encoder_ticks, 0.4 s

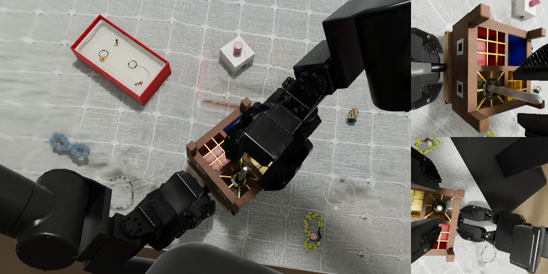R joints -111 -18 142 -98 -40 -14 42, 301 -13 144, -41 26 -88, 54 84 0, 45. L joints 102 135 36 -125 76 -9 47, 266 65 34, 47 -42 -78, -67 -74 0, 15. Camera 154 39 867, 26 4 -97, 14 -99 0
788,1843,3664,930,1598,1884,2530,45,3208,3590,2458,625,2917,1951,2587,15

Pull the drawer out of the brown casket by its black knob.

746,1773,3641,904,1589,1881,2589,77,3217,3492,2366,581,2793,1927,2587,0
